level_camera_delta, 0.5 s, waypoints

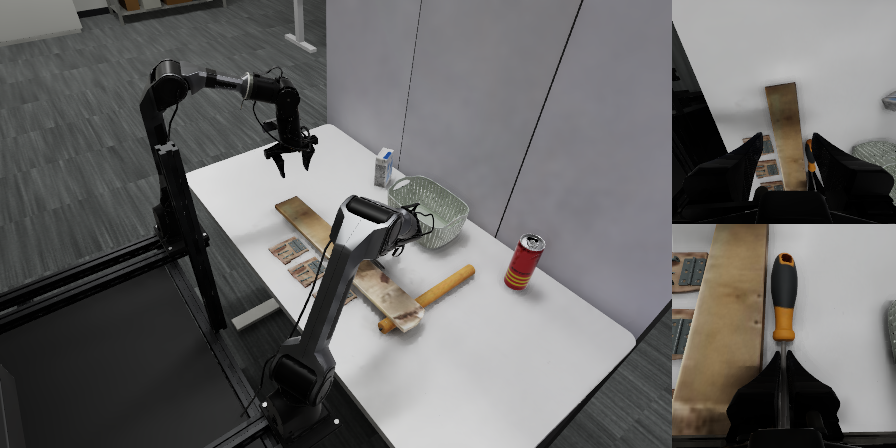R 86 826 810, -34 82 46, 81 1 58, 6. L -109 677 975, 4 100 2, 89 -4 46, 61. Camera 840, 0 67 74, 100 -1 0

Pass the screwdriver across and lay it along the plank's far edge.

R502476495499503499512 L498502499498500500501
